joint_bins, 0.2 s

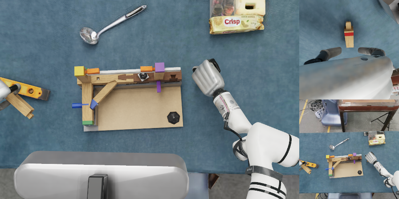R joints 65 -90 -29 -74 -49 68 -43, 480 -248 62, 32 -27 -91, 68 73 3, 38, tips 3 96 121, -9 129 148, -17 78 93, -35 75 87, -51 83 81. L joints -32 -49 3 -70 120 68 -26, 373 366 212, -1 -28 -96, 74 -65 19, 25, tips -2 90 118, 19 115 149, 18 81 75, 34 84 74, 51 87 68. Camera 226 -42 1136, 15 0 -99, 0 -100 0

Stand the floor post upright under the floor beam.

127 124 126 133 127 131 120 107 128 128 128 128 128 128 128 128 128 128 128 128 128 128 128 128 128 128 128 128 128 128 0 128 128 128 128 128 128 128 128 128 128 128 128 128 128 128
